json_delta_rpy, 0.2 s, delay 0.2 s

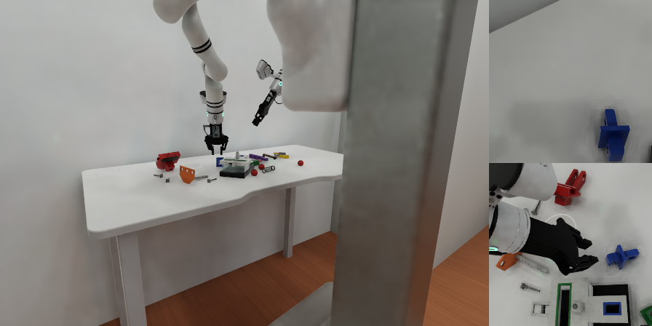R 355 -63 189, 17 52 -84, 63 -71 -31, 22. L 423 78 77, 36 -24 -90, -57 -82 -2, 26. Camera -428 576 273, 78 -58 -24, -60 -80 0

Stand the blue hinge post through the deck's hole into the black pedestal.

{"right": {"grip": 0.37}, "left": {"position": {"x": 3.2, "y": -3.0, "z": -7.5}, "rotation": {"roll": -0.1, "pitch": 0.1, "yaw": 0.0}, "grip": 0.43}}
